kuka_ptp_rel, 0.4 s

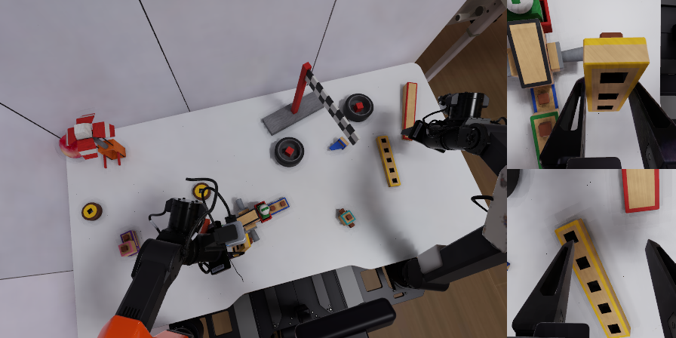R joints -20 105 -73 32 10 18, 363 -433 75, 42 -1 -91, -54 -81 -24, 54. L joints -27 92 -67 48 -37 54, 194 120 128, -13 -63 -77, -98 -2 18, 31. Camera 177 86 823, 27 -7 -96, -26 -97 0

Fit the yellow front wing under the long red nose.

R: PTP_REL {A1 0.04, A2 8.46, A3 -11.98, A4 8.76, A5 -5.20, A6 -8.21}
R: GRIP(53.2)
L: PTP_REL {A1 -3.64, A2 0.46, A3 6.09, A4 -17.14, A5 -7.05, A6 -12.77}
L: GRIP(0.0)
